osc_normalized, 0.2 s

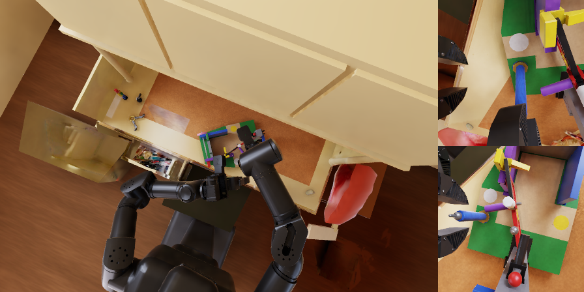R 520 -68 144, 0 0 -100, 75 -66 0, 33. L 423 -82 97, 34 -54 -77, 34 -69 63, 33. Camera 413 46 1126, 11 4 -99, 38 -93 0

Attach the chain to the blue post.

[0.003, -0.003, 0.071, -0.004, -0.006, 0.000, 0.28, 0.000, 0.029, 0.018, 0.036, -0.018, -0.088, 0.41]
